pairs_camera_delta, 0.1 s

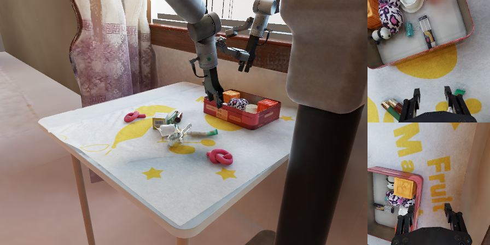R 258 -229 1136, -26 92 30, 59 -9 80, 56. L 105 -71 887, 21 74 64, 45 51 -74, 45. Camera 384, 0 -92 -40

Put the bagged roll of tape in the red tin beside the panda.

R: position x=+0 y=+0 z=+0 grip=+1 | L: position x=-30 y=+4 z=-12 rotation rx=+0.7 ry=+1.3 rz=+2.1 grip=-1
